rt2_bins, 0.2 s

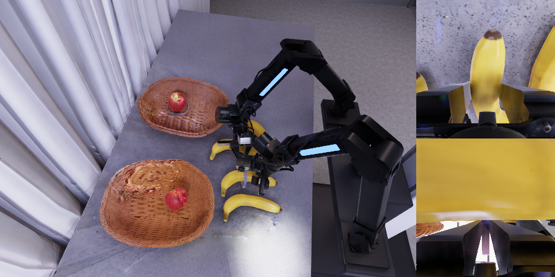R 353 15 49, -15 90 -41, -98 -18 -1, 9. L 303 55 28, 29 -5 -96, 11 99 -2, 37. Camera 407 532 958, 7 -55 -83, -99 -13 0

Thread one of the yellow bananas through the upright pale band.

0 128 128 128 128 128 128 255 129 128 124 129 128 131 255
